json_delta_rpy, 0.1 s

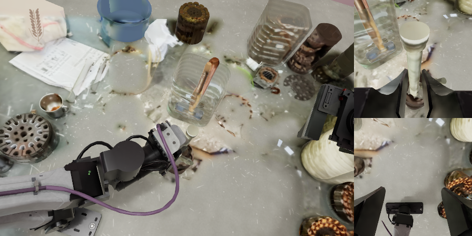R 279 -282 314, 48 -1 -88, -2 -100 1, 86. L 234 -12 166, 77 -62 -15, -63 -78 -3, 22. Camera 0 17 709, 49 0 -87, 27 -95 15

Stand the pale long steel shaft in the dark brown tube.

{"right": {"grip": 1.00}, "left": {"position": {"x": 0.3, "y": 0.3, "z": -0.2}, "rotation": {"roll": -0.1, "pitch": 0.0, "yaw": 0.1}, "grip": 0.00}}
